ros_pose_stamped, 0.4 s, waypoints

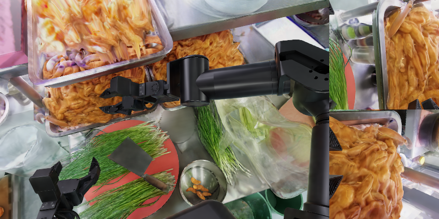R 530 94 392, 39 75 -54, 92 -27 28, 33. L 378 218 338, 81 -15 -57, -17 -99 2, 103. Camera 145 -2 1029, 42 -13 -90, -29 -96 0
right_pose: {position: {x: 0.5300, y: 0.0945, z: 0.3924}, orientation: {x: -0.663, y: -0.576, z: -0.443, w: 0.176}}
right_gripper: {position: 0.0332}
left_pose: {position: {x: 0.3781, y: 0.2183, z: 0.3377}, orientation: {x: 0.882, y: -0.070, z: 0.463, w: 0.046}}
left_gripper: {position: 0.1030}

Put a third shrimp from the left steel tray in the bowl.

right_pose: {position: {x: 0.5360, y: 0.1035, z: 0.3731}, orientation: {x: -0.666, y: -0.573, z: -0.445, w: 0.175}}
right_gripper: {position: 0.0289}
